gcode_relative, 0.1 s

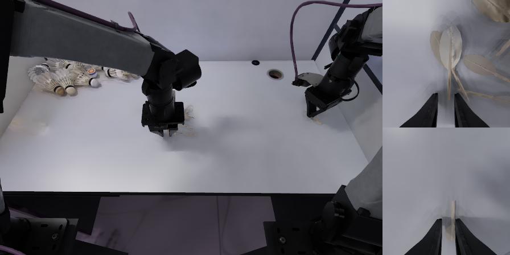R 336 -398 19, -5 2 -100, 51 -86 -4, 13. L 264 28 14, -1 1 -100, 8 -100 -1, 17. Camera -51 -51 495, 57 2 -82, 1 -100 -1

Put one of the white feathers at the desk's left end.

T1 G91 G1 X0.0 Y5.7 Z2.1
T2 G91 G1 X0.0 Y0.0 Z0.0 A0.0 B0.0 C0.0 S18.2
